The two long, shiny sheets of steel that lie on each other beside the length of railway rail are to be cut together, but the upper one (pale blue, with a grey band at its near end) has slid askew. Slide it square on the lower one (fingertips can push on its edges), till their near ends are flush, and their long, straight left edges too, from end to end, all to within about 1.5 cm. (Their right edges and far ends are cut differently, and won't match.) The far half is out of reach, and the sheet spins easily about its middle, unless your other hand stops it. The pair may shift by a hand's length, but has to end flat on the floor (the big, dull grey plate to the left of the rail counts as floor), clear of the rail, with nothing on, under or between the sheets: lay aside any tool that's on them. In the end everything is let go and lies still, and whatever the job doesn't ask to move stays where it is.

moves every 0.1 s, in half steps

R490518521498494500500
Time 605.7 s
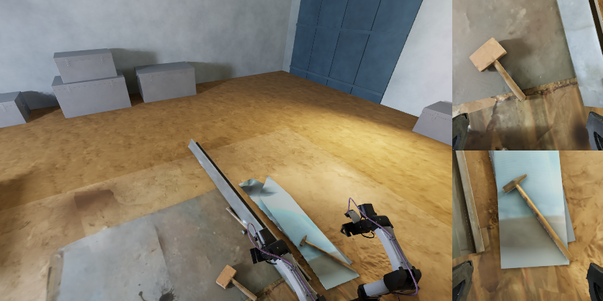C534 R679777450488588546597501525090 L547776414489589545597499526089

R480534541498488498500
R464568575496478497492
R451592599496468497492
R446604612498464498491
R444606616502460498495
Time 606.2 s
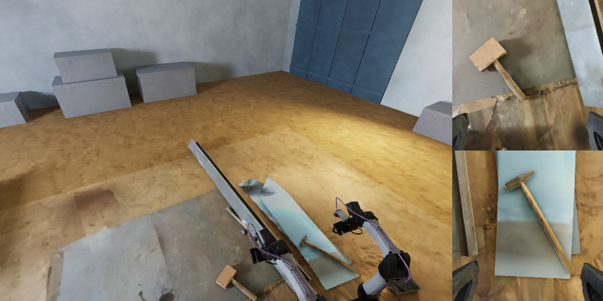C534 R673794464485592537593501538079 L547776414489589545597499526089

R443608609506460499492
R444610605506458501495
R445618596506458501492
R447624590504456501495
R449630578504456501494
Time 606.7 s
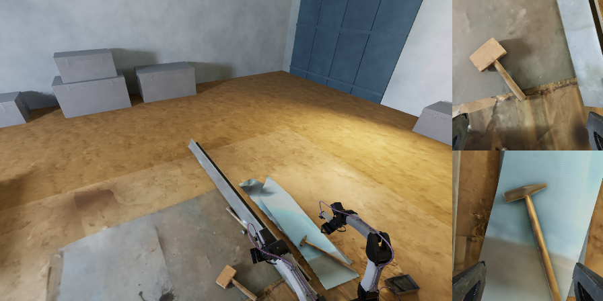C534 R666819481479593529582500558068 L547776414489589545597499526089

R452636570504456501500
R456638561504456503500
R459642555504456503500
R463626546506464503500
R466610540507472503500
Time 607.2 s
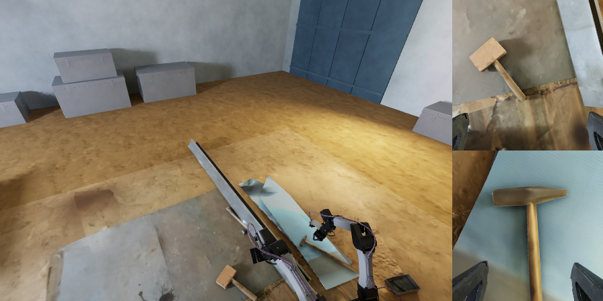C534 R661850489476595519567502574065 L547776414489589545597499526089

R469572535511482506500
R472550529511488506500
R478526522507492507500
R482514511503492507500
R483510503501494506500
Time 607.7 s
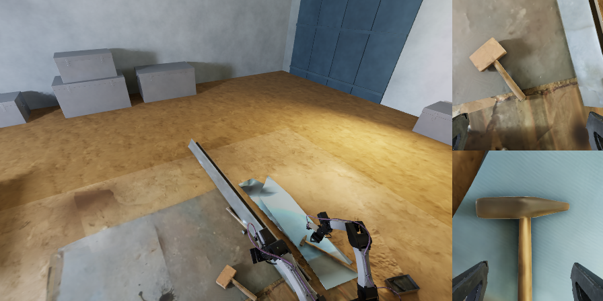C534 R659859493474594522564499577065 L547776414489589545597499526089

R483506503501494506500
R486506501499496504500
R486506497497496504500
R488506498497496504500
R490504498
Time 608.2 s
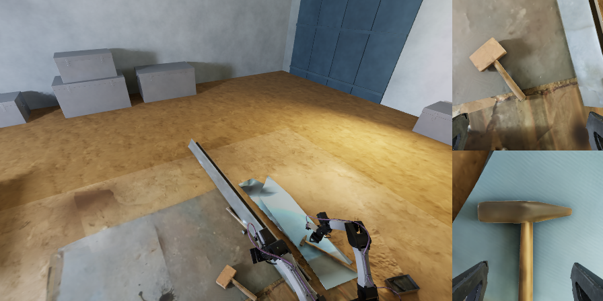C534 R658859493472593522562500578065 L547776414489589545597499526089

R494500499
hold
hold
hold
hold
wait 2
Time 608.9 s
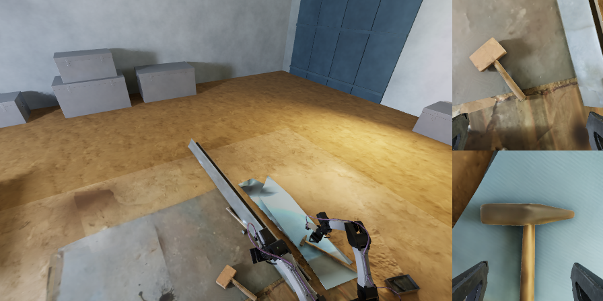C534 R657859493471593522562501579065 L547776414489589545597499526089

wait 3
R510518492
R518536481
R518568481
R516594481498498500500
R511592494500498500482
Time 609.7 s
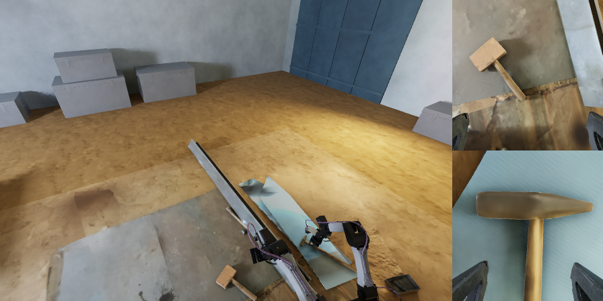C534 R658869490472594519561502580061 L547776414489589545597499526089

R510576500504500501482
R507544503506502501487
R507522505506502501500
R507512505
R508510500
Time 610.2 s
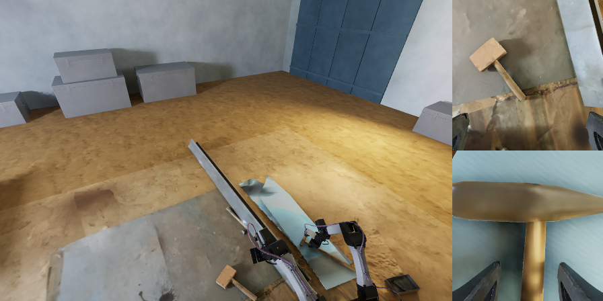C534 R658875491471594521560501580045 L547776414489589545597499526089

R509512496
R509510496
R509510496
R509510494
R507508493
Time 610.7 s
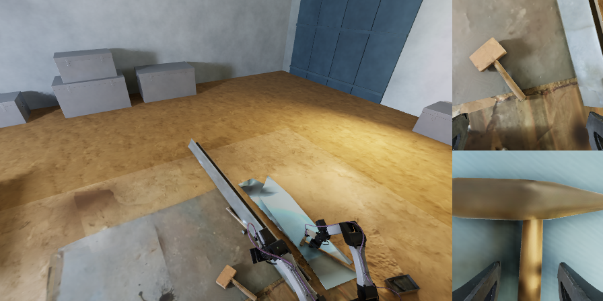C534 R659876491471593521561500580045 L547776414489589545597499526089

R503506494
hold
hold
hold
hold
hold
